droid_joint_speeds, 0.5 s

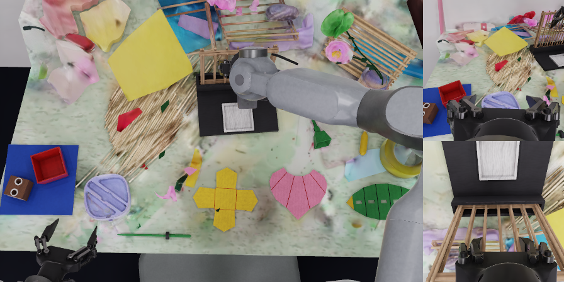R joints 32 67 -94 76 -32 11 -46, 674 -91 144, 51 -1 -86, 4 100 1, 63. L joints 118 -69 -71 -137 -23 33 32, 289 321 218, 77 -24 -59, -29 -96 1, 89. Camera 124 37 1326, 28 -3 -96, -11 -99 0

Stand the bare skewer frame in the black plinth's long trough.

[-0.01, 0.00, 0.00, 0.00, -0.01, -0.01, 0.01, 0.42, 0.00, 0.00, 0.00, 0.00, 0.00, 0.00, 0.00, 0.00]
